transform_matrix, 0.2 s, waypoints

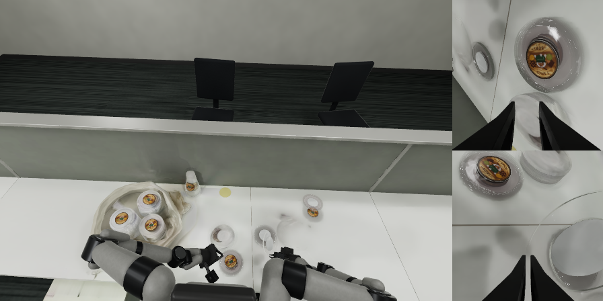R 277 -232 97, 34 73 -60, 92 -15 35, 4. L 258 13 109, 27 -62 -74, -28 68 -67, 23. Camera -101 -22 1197, 69 3 -72, 6 -100 2
right matrix: -0.164 0.925 0.343 0.277 0.672 -0.149 0.725 -0.232 0.722 0.350 -0.597 0.097; gripper: 0.004
left matrix: -0.922 -0.280 0.266 0.258 -0.386 0.683 -0.620 0.013 -0.007 -0.675 -0.738 0.109; gripper: 0.023

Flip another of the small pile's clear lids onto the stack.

right matrix: -0.196 0.909 0.367 0.271 0.621 -0.175 0.764 -0.232 0.759 0.378 -0.530 0.098; gripper: 0.000
left matrix: -0.923 -0.248 0.293 0.253 -0.384 0.592 -0.708 0.009 0.002 -0.767 -0.642 0.121; gripper: 0.030
